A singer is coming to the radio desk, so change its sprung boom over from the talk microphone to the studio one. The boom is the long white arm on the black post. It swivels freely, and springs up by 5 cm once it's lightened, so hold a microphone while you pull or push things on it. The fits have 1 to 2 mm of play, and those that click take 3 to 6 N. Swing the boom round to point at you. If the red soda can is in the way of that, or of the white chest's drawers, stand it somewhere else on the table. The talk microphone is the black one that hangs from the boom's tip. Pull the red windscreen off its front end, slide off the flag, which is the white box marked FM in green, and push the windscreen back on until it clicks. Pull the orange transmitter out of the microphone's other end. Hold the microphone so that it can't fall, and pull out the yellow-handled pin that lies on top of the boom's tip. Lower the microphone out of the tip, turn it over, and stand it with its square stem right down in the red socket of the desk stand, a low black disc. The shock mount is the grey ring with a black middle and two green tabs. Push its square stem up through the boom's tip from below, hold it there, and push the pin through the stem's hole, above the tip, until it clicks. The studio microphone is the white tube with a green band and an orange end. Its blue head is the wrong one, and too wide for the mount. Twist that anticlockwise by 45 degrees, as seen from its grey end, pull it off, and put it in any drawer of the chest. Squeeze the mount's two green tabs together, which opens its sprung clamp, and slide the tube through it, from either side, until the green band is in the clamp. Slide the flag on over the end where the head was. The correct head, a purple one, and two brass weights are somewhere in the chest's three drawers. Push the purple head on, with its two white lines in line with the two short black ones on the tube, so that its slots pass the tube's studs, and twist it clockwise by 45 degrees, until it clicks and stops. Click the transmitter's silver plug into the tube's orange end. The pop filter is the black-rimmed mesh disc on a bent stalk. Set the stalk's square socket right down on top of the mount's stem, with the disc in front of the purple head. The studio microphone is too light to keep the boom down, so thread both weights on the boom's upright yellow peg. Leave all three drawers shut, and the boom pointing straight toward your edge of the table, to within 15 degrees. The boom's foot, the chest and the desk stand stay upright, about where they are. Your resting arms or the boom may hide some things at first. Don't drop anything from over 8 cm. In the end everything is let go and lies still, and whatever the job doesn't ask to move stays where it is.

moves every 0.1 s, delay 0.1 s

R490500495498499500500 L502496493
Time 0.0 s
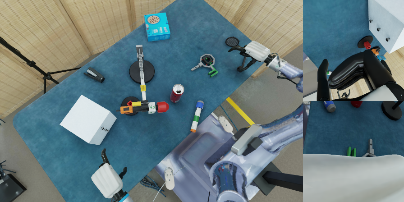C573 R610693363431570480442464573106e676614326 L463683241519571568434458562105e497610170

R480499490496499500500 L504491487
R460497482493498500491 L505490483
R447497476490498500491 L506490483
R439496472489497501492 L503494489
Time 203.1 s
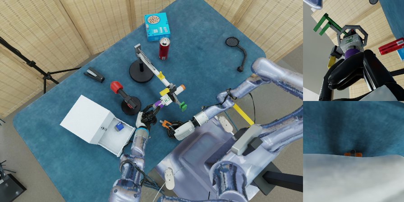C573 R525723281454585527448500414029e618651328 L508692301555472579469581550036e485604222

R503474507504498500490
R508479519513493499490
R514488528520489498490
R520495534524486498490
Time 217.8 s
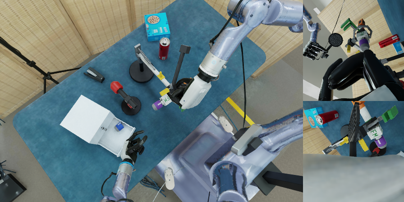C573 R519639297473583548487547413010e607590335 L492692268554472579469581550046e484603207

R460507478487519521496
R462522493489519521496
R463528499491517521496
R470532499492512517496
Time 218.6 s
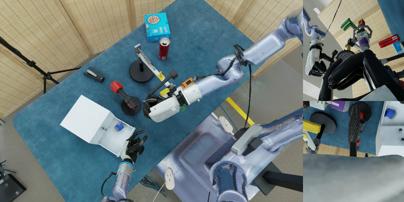C573 R494657295452576544439507421011e597591329 L492692268554472579469581550047e484603207

R492526503496505506495
R499517500498502502495
R499506500
hold
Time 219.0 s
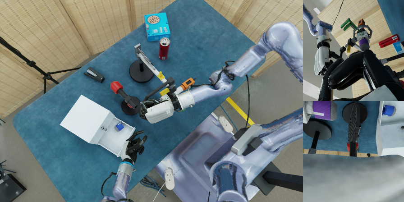C573 R492665296450575544435501424011e592602329 L492692268554472579469581550047e484603207

hold
hold
R501499500501500502495
R503499499503500504495
R503505498502500502495
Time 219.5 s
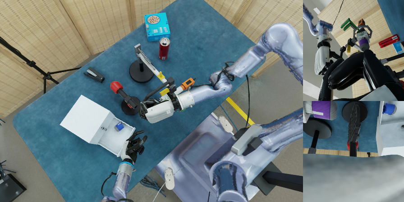C573 R493664296447571546435501424011e592603329 L492692268554472579469581550047e484603207

R502509498
R501509500
R501509500
R501510500
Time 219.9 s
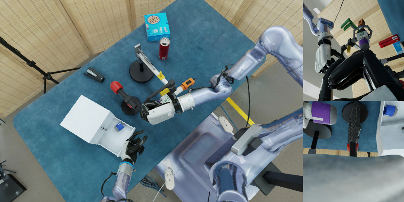C573 R493668295447572546435501424011e591606329 L492692268554472579469581550047e484603207

R501510499
R501508499
R501507499
R501504499
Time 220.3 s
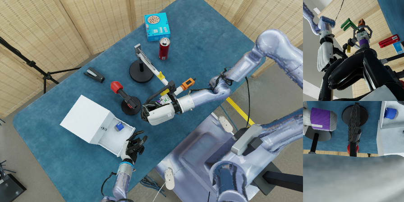C573 R493671295447572546435501424011e591609329 L492692268554472579469581550047e484603207

R501502500
hold
hold
R500503499
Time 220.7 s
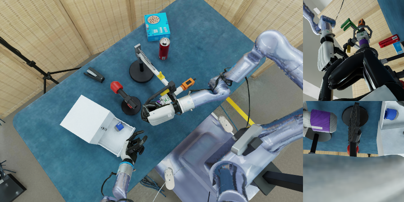C573 R494671295447571546435501424011e591610329 L492692268554472579469581550047e484603207

R501504499
R501503500
hold
hold
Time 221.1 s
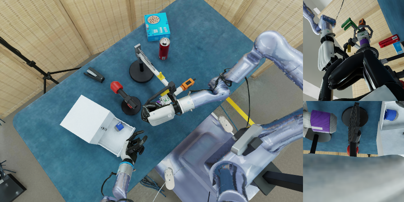C573 R494672295447571546435501424011e591610329 L492692268554472579469581550047e484603207

hold
R500501500500500500529
R500501500500500500529
R501501499500500500516
R501500499500500500505
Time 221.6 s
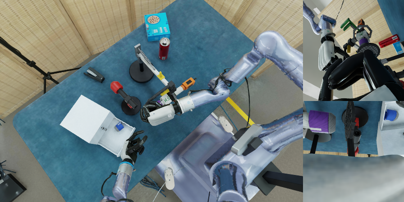C573 R494672295447571546435501424026e591610329 L492692268554472579469581550047e484603207

R504499496
R507497494
R517495488501498500500
R527494484503495499500
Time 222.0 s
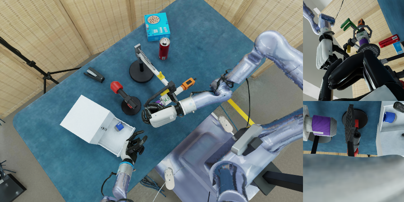C573 R498671292446571546436501423027e592609330 L492692268554472579469581550047e484603207

R537500484508487496506
R542505487513481494506
R542509489518478493507
R538509488520478494506
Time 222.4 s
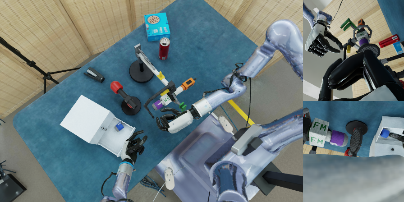C573 R514673285441569543457519412030e597600332 L492692268554472579469581550047e484603207

R531507492522478495508e504465493
R526504495522478496507e500463487
R524497505523478498507
R526493512524478498506
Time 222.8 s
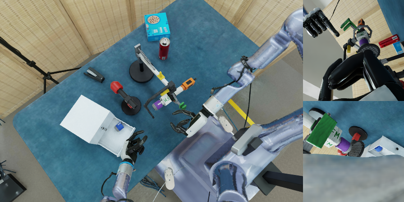C573 R527676283433561543487547413035e601586328 L492692268554472579469581550047e484603207

R529492519525478499507
R532492521524478500506
R534501521524479501507
R535509519524480502506
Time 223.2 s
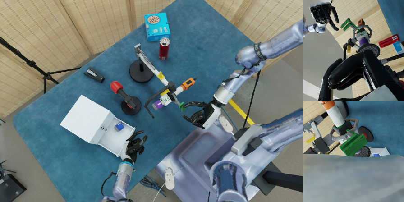C573 R540674292420546539511575435040e605573323 L492692268554472579469581550047e484603207

R531523521525485504505
R525531525526489506500
R521532539526495506500
R517529551525498508500
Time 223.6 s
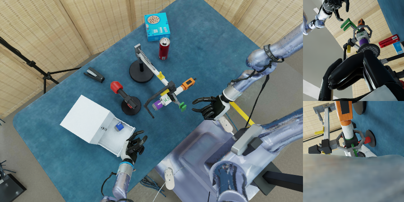C573 R550685302409523534514595472042e615579330 L492692268554472579469581550047e484603207

R514519562523501508500
R513510564521501508500
R508504549515500506500
R506502534509500504500
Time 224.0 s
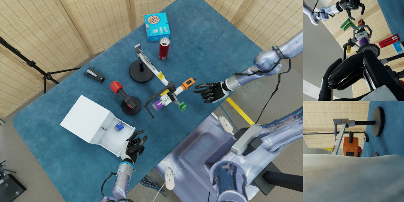C573 R556691326408503539503600501042e634593341 L492692268554472579469581550047e484603207

R502499514504499503500
R501499505
R499498499
R499498499
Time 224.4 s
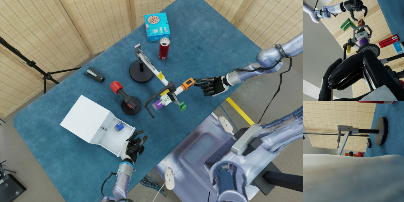C573 R556691330408500538501600504042e638595341 L492692268554472579469581550047e484603207

hold
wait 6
R494499500500500499500
R490497499
R485496499500501499500
